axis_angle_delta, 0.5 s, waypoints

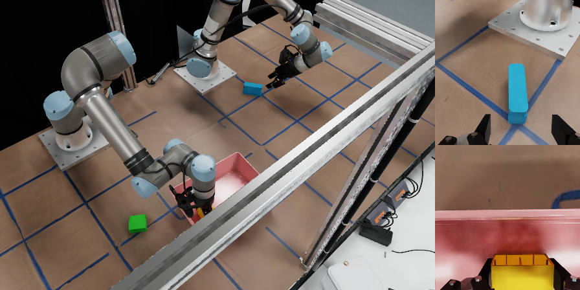R 658 -176 19, 0 -2 -100, -100 10 0, 63. L 330 501 89, -57 -42 -71, -60 80 0, 70. Camera 1143 -543 1172, -48 42 -77, 65 76 1

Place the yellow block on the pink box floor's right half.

right position: 0.0 0.0 -0.1; gripper: 8.2
left position: -2.3 -1.7 -3.4; rotation: 0.78 0.62 0.12 0.4; gripper: 5.8
